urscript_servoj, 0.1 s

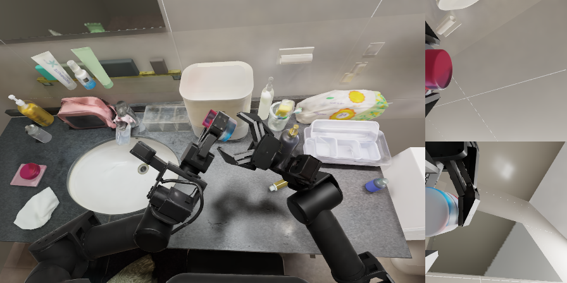R joints -6 -19 23 -120 -22 -12 32, 390 18 392, 32 82 48, 84 -48 26, 86. L joints -24 48 -59 -144 80 -34 31, 407 41 410, 84 -48 26, -45 -32 84, 55. Camera 153 3 792, 46 11 -88, 6 -99 -10
servoj([-0.0963, -0.3304, 0.4003, -2.0881, -0.3882, -0.2012, 0.5608]) # right
rq_move(49) # right
servoj([-0.4255, 0.8447, -1.0240, -2.5099, 1.3969, -0.5970, 0.5374]) # left
rq_move(123) # left

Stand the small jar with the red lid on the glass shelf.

rq_move(48) # right
servoj([-0.4302, 0.8428, -1.0183, -2.4980, 1.3860, -0.5924, 0.5341]) # left
rq_move(221) # left
